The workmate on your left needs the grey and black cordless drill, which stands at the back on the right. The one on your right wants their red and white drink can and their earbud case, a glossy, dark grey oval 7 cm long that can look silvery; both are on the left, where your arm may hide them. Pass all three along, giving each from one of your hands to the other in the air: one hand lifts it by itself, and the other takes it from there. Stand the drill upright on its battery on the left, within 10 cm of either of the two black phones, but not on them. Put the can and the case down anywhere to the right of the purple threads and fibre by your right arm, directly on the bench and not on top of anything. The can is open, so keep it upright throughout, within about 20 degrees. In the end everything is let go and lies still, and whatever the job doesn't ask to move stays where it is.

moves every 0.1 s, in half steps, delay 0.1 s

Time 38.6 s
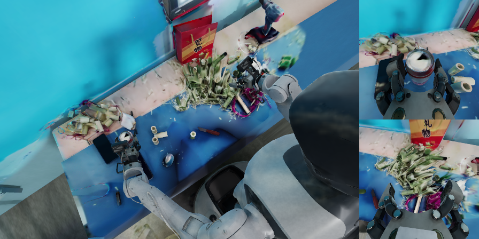C572 R566739386443560557570500571121e648733295 L435754317469523592595498532072e517727214

R481498488501488506500 L551394533503514503490
R463498476502478510500 L578414547503522503490
R443502463505464513494 L601444557502526500490e500500494
R424500451507452519494 L609456564502530500490e492498494
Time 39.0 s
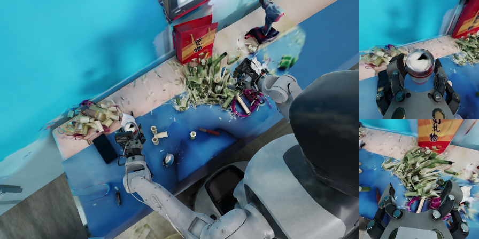C572 R560737383433555550561502579121e649732295 L446738324479522595598499522072e520728214

R418502444505448521493 L613474565498532500490
R417502446505448521500 L611476567500530502490
R415500449507448521494 L614478571502530501490
R417498448507448521495 L616486570502532500490e481496521
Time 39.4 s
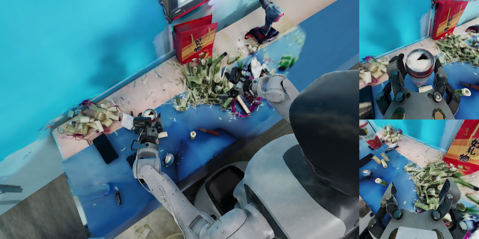C572 R540737369409538518521505598112e649732302 L472733339503522597600499498072e519727217

R430498458506456517495 L614490571502532500490e473494523
R440500467505464513500 L611496567500530502490
R455498476502474510500 L609496566500530500490
R468498485502482508500e504486550 L607494566502530500490
